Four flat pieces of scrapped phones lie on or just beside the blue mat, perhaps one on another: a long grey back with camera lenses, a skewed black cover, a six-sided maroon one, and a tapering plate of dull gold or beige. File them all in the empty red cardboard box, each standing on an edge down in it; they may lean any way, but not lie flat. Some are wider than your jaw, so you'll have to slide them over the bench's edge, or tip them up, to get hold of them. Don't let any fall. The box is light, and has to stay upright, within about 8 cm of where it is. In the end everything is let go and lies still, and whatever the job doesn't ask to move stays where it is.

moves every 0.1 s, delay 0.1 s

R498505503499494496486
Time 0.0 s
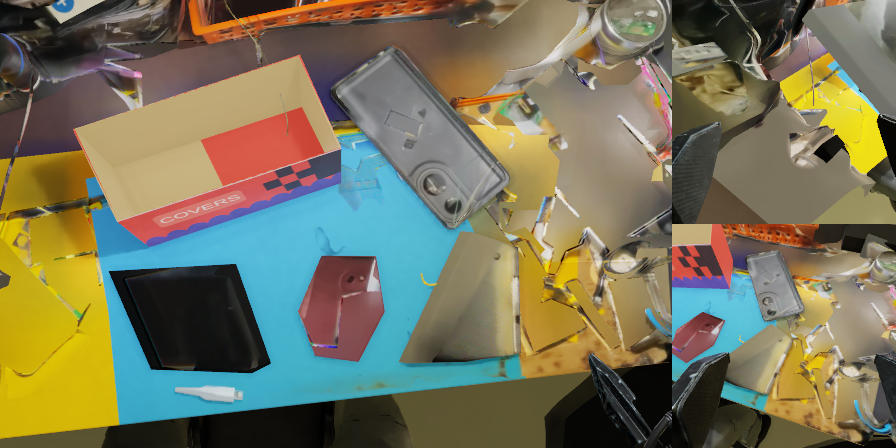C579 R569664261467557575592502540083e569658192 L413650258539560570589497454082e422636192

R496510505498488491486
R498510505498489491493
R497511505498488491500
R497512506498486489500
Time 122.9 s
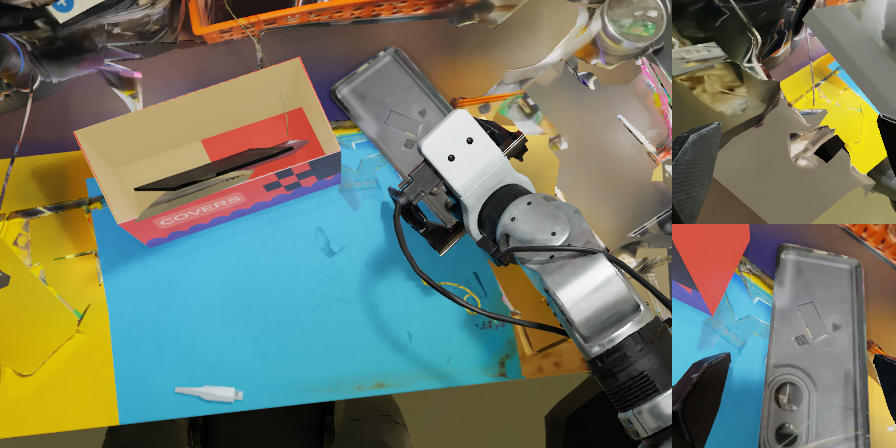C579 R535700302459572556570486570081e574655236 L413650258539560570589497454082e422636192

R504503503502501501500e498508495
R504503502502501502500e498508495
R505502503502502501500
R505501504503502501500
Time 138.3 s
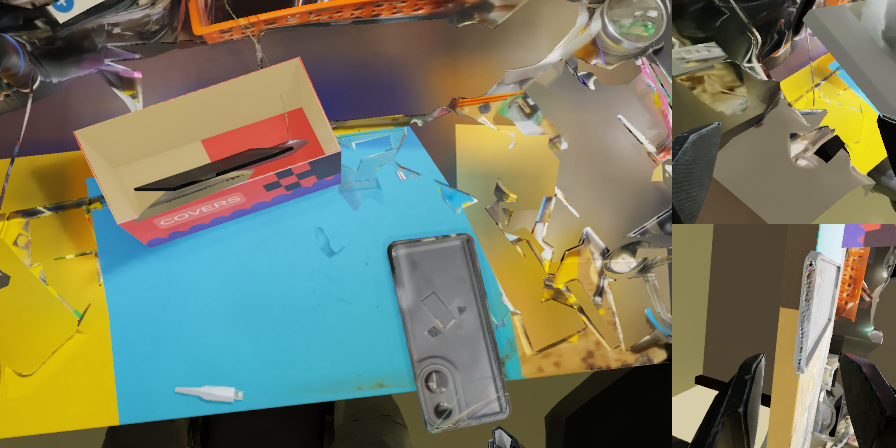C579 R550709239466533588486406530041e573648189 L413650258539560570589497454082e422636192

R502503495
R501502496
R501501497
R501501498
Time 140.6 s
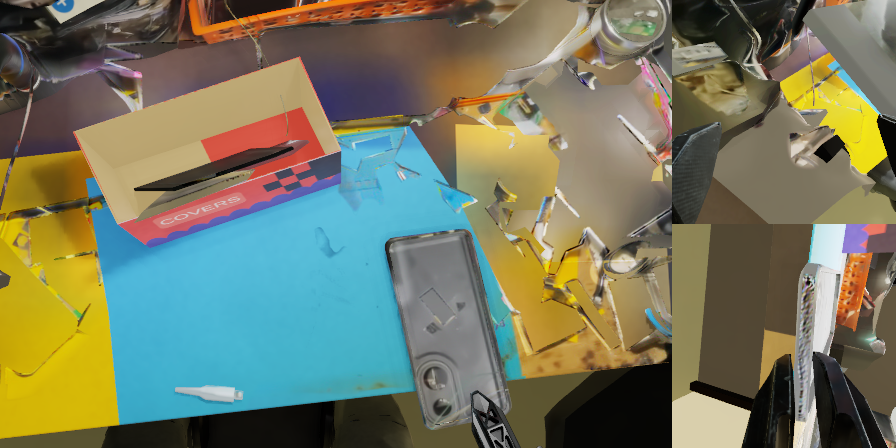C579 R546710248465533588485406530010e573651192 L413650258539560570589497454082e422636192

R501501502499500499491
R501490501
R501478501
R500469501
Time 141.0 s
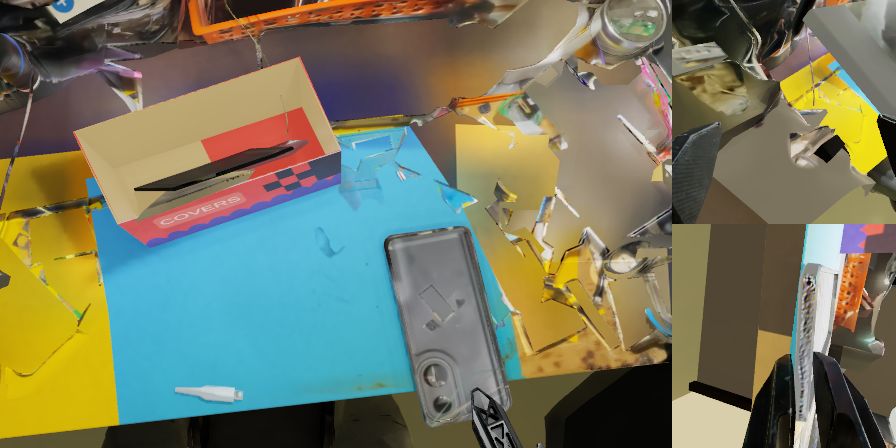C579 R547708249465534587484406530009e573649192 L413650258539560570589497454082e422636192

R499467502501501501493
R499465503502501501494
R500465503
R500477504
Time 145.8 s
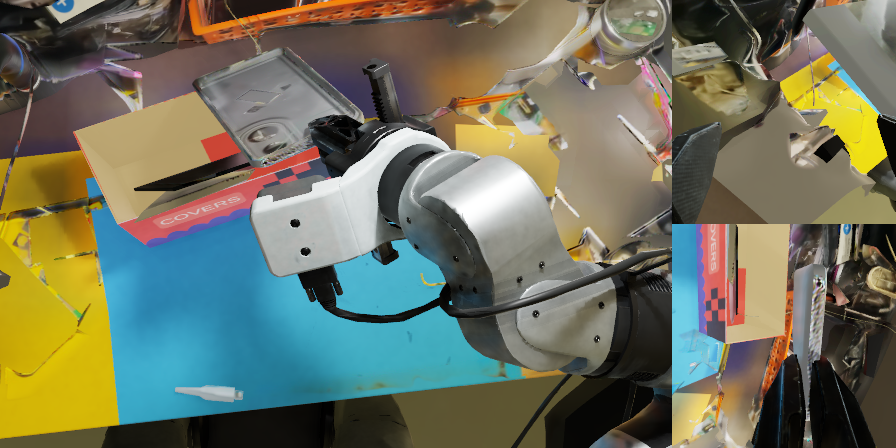C579 R506651291458578546464439571003e565629254 L413650258539560570589497454082e422636192

R497490503494504498498
R499491503497504499498
R498490503497504499498
R496489502496503498498
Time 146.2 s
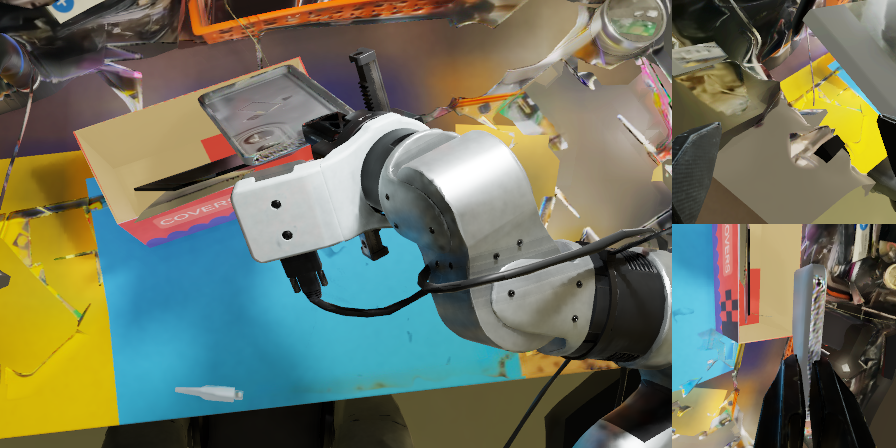C579 R506651291463584540464447577003e562626257 L413650258539560570589497454082e422636192

R495489502494503498498
R496490502494504498498e489480502
R496489502494504498498e490479501
R498491502497503499498
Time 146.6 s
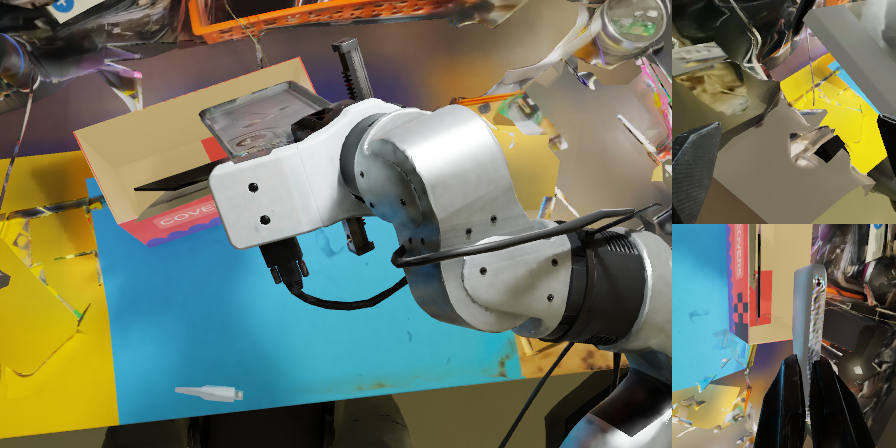C579 R504650290468589533463456582003e558623259 L413650258539560570589497454082e422636192

R499492503
R498491502
R498489503502501502498
R497488503503501502498
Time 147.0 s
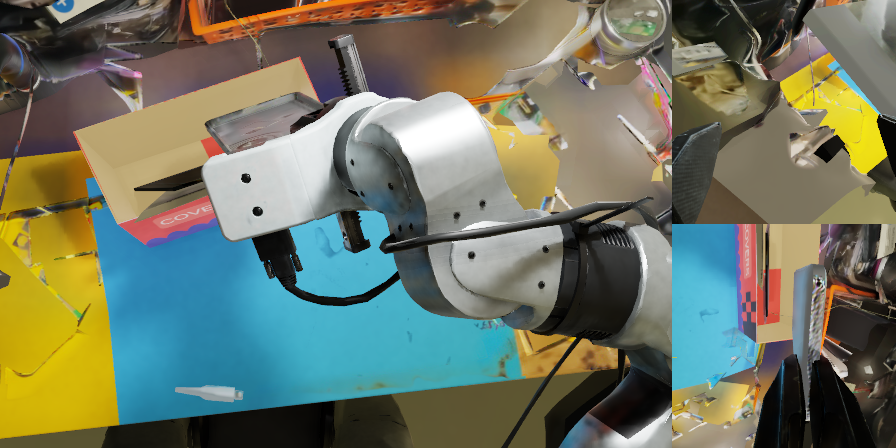C579 R504651290470591530464460584003e557620259 L413650258539560570589497454082e422636192

R497488503503501502498
R498491503502500502498
R499494502
R499496501
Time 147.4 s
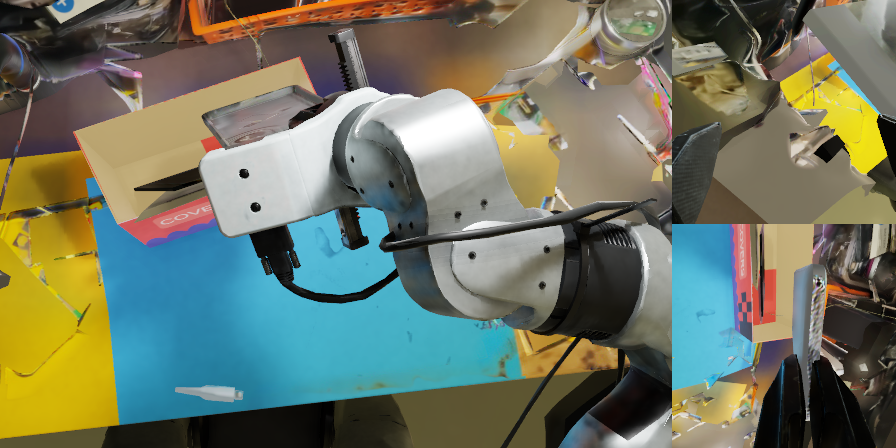C579 R504649291469590532465458584003e557620259 L413650258539560570589497454082e422636192

R500498501
hold
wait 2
R499505502499501500498
R499510504497501499498
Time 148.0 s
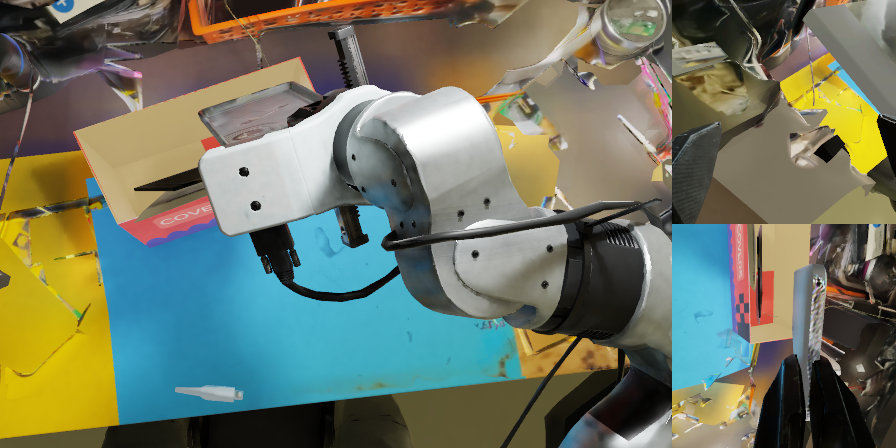C579 R503648291469589532465458584003e557620259 L413650258539560570589497454082e422636192

R498516506496500498498
R499519506495500498498
R498519506495500498498
R498517505496500498498e496500502
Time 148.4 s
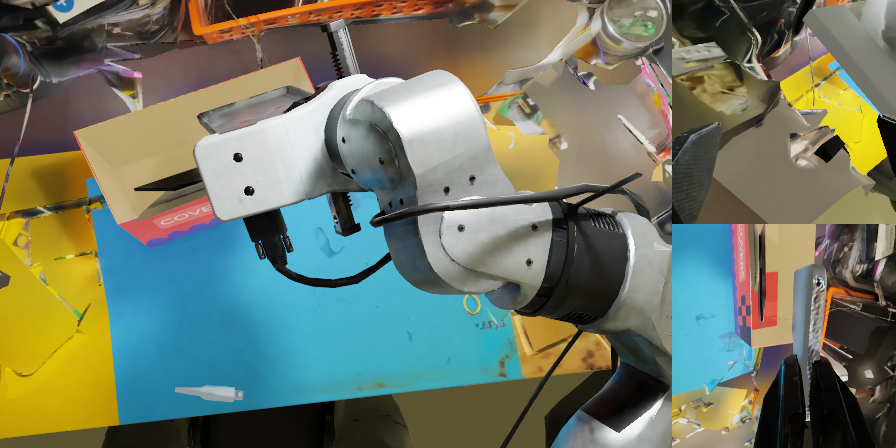C579 R503653293470591528465462586003e555621260 L413650258539560570589497454082e422636192

R499517505496500498498e496500502
R499519502494500498498
R498520502494500499498
R498520501494500498498
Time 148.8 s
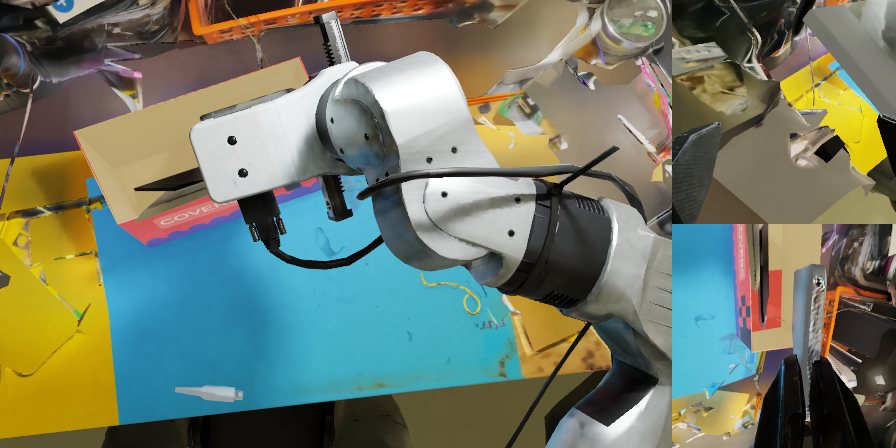C579 R502658295471593525465466587003e554622261 L413650258539560570589497454082e422636192

R499519502495500498498
R499516502496500499498
R499515502
R499513501498500499498
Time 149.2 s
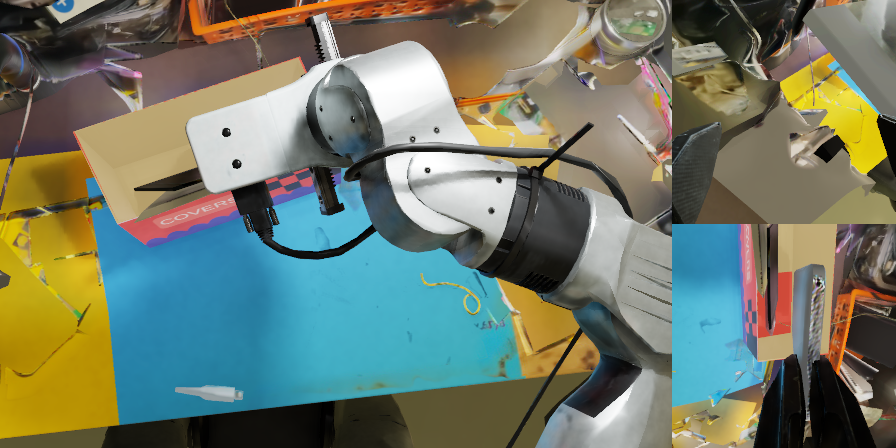C579 R502663296472594520465471589003e553625262 L413650258539560570589497454082e422636192

R499513501
R499513501498499499498
R499512500
R499511500498499499498
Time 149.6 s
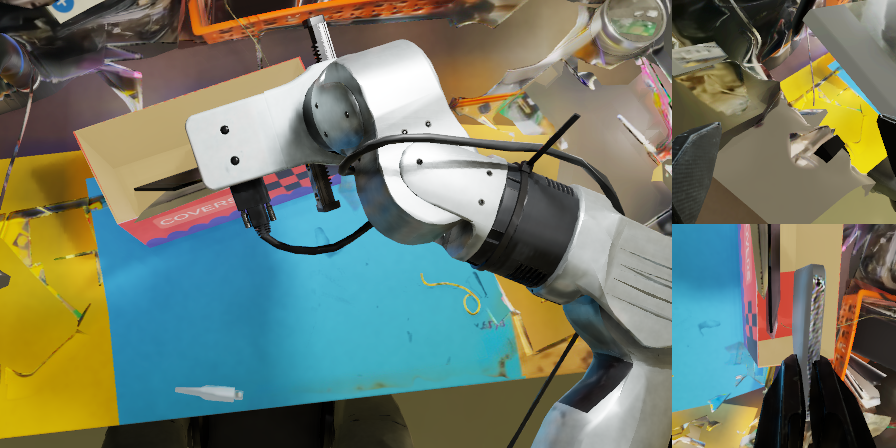C579 R502667296473594518465473589003e552626263 L413650258539560570589497454082e422636192

R499510500
R499509500
R499508500
R499508499498500499498
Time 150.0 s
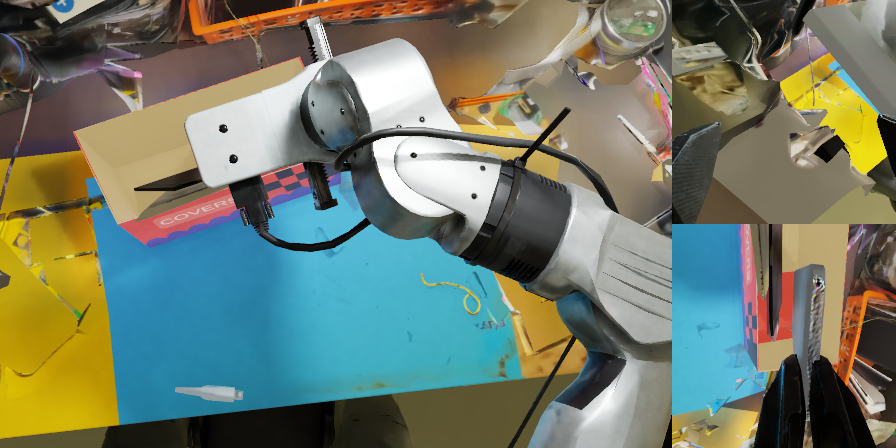C579 R501669297473595517465474590003e551628263 L413650258539560570589497454082e422636192

R499507499
R500507499
R500508498
R499508498
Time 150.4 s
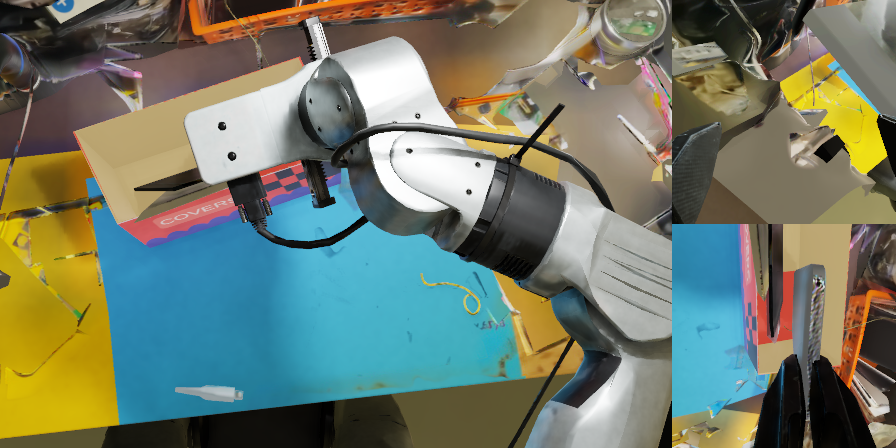C579 R501671297473595516465475590003e551628263 L413650258539560570589497454082e422636192

R499508498
R499508498
R499509498
R499509498
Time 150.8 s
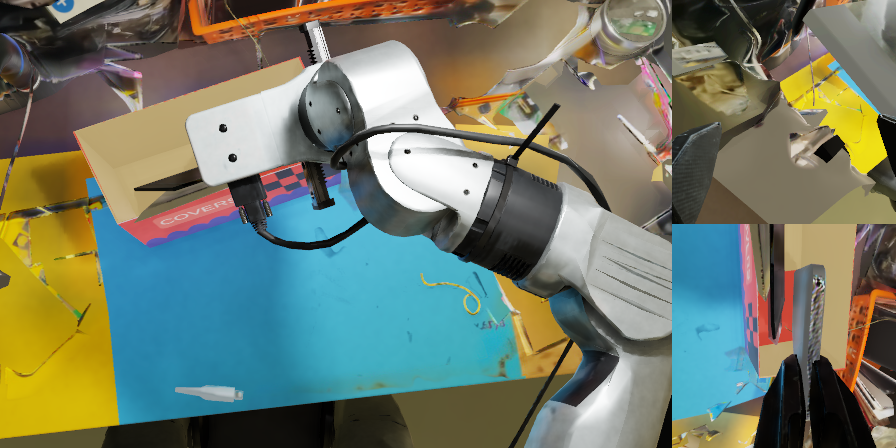C579 R501672297474595516465475590003e551629263 L413650258539560570589497454082e422636192

R499507498
R499505498
R498504498
R499504498
